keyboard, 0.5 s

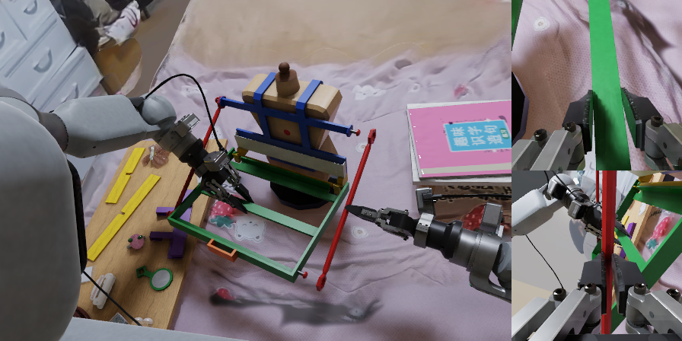R 44 646 441, -86 5 51, 25 91 33, 10. L -182 727 542, 56 70 -44, -52 -11 -84, 24. Camera 860, -16 74 66, 98 22 0

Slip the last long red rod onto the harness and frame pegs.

R> a9 w4 i1 j2 x10 L> x24
